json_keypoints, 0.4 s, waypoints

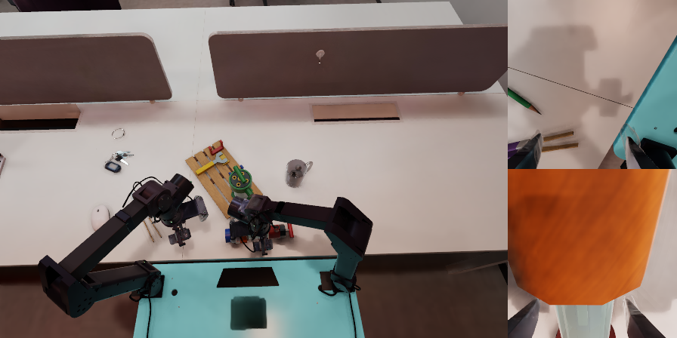R 152 -54 22, 0 -8 -100, 100 8 0, 66. L 159 207 112, 0 0 -100, -94 -34 0, 65. Camera -112 -27 968, 48 0 -88, -3 -100 -1
{"right": {"points": [151.4, -45.0, 142.0, 109.3, -57.5, 22.4, 194.6, -50.6, 22.2]}, "left": {"points": [158.8, 206.9, 231.7, 119.0, 191.9, 111.7, 198.9, 221.2, 111.7]}}

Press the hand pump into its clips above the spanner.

{"right": {"points": [158.3, -55.2, 197.0, 115.2, -56.7, 77.1, 200.9, -53.7, 76.9]}, "left": {"points": [158.8, 206.9, 231.8, 118.6, 191.6, 111.8, 199.5, 221.3, 111.8]}}
